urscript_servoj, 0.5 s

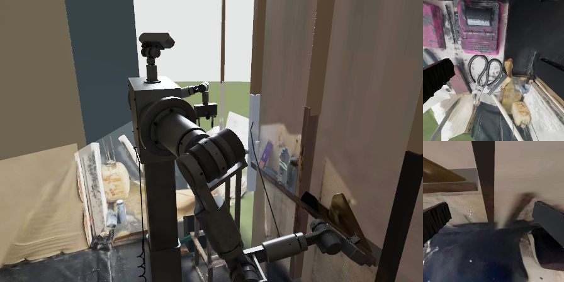R joints 108 -69 -70 -78 13 52 -10, 722 -502 -12, 77 1 -64, 1 -100 0, 96. L joints 64 13 -75 -100 -74 108 55, 457 754 186, 0 0 -100, -100 -10 0, 96. Torso joints 467. Base. Head 38 40. Camera -161 -1262 846, 29 89 -34, 95 -31 0
servoj([1.8885, -1.2115, -1.2219, -1.3582, 0.2244, 0.9067, -0.1820]) # right
rq_move(0) # right
servoj([1.1122, 0.2342, -1.3162, -1.7519, -1.2830, 1.8784, 0.9637]) # left
rq_move(1) # left
set_torso([0.467])
set_base([0.000, 0.000, 0.0000])
set_head([0.6616, 0.6967])

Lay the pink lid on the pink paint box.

rq_move(0) # left
set_base([0.023, -0.010, -0.0383])
set_head([0.6605, 0.6962])
